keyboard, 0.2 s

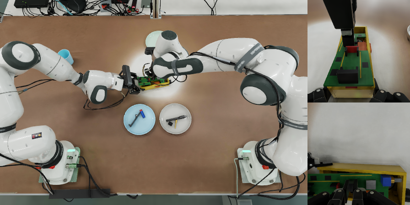R -13 989 536, -22 97 -6, 95 22 20, 12. L -80 1037 513, 79 59 16, 20 1 -98, 71. Camera 1055, -1 94 35, 100 1 0

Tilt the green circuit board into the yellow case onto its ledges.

R> f3 l1 x12 L> x40
